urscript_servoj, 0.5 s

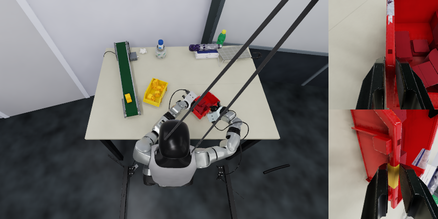R joints -36 -63 11 41 -30 -57 39, 363 -242 71, 56 45 -69, 55 43 72, 13. L joints -71 -11 -22 45 -10 41 -8, 411 -135 67, 62 -59 -52, -71 -70 -4, 10. Camera -186 26 1049, 47 2 -88, 8 -100 2
servoj([-0.6205, -1.1017, 0.2000, 0.7078, -0.5323, -0.9894, 0.6802]) # right
rq_move(213) # right
servoj([-1.2405, -0.1938, -0.3806, 0.7888, -0.1793, 0.7108, -0.1345]) # left
rq_move(223) # left

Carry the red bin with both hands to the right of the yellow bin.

servoj([-0.6326, -1.0983, 0.2052, 0.7364, -0.5468, -1.0093, 0.6718]) # right
rq_move(116) # right
servoj([-1.2362, -0.1966, -0.3813, 0.7907, -0.1787, 0.7198, -0.1317]) # left
rq_move(118) # left
